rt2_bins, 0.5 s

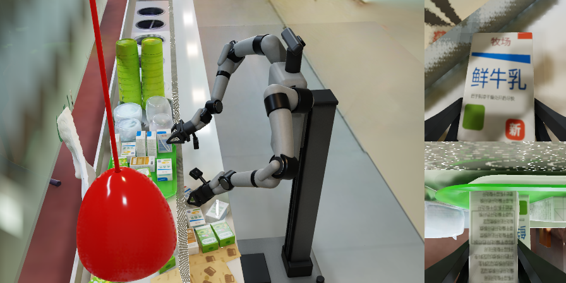R 485 -108 186, 87 1 -49, -2 100 0, 38. L 391 122 31, 59 -40 -70, -65 -75 -12, 65. Camera 464 1584 1324, -8 -82 -56, -99 10 0

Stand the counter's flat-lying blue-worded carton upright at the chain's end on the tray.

0 128 129 129 128 126 129 85 129 129 129 129 127 128 192
